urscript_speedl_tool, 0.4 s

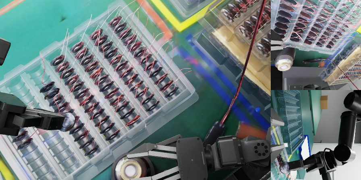R 1 707 44, -99 4 -12, -12 0 99, 36. L -155 737 134, 77 64 -3, 55 -69 -47, 4. Camera 884, 0 97 26, 100 0 0

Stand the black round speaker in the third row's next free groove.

speedl(in_tool([0.000, 0.000, 0.000, 0.00, 0.00, 0.00]), a=5) # right
rq_move(167) # right
speedl(in_tool([0.064, -0.103, -0.045, 0.53, -0.27, 0.42]), a=5) # left
rq_move(255) # left
